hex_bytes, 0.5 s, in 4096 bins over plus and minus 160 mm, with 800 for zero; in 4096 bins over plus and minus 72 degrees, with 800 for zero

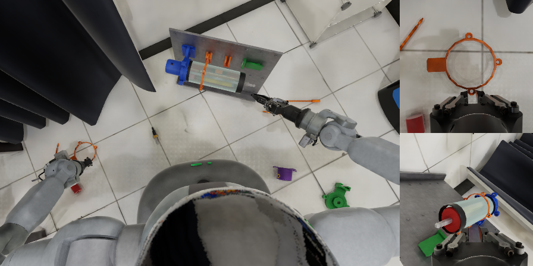R 197 883 300, -74 39 55, -63 -69 -36, 18. L -511 1211 83, -8 98 18, 87 -2 49, 14. Camera 1268, 0 98 18, 100 0 0

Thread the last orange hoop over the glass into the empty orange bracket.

D1C9C9B9285EB0C8B4CCB745DF45CC65093AB5BFFF
